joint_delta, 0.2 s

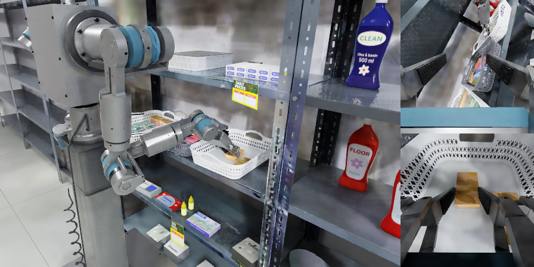R joints 92 -101 -77 -102 11 57 -29, 523 -262 22, 74 12 -66, 17 -99 0, 49. L joints 49 73 58 -106 74 106 -52, 272 45 141, 83 -55 3, -21 -37 -91, 84. Camera -352 -954 551, 65 67 -37, 72 -69 1

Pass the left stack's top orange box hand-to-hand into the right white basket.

R500500500500500500500532 L500500500500500500500502
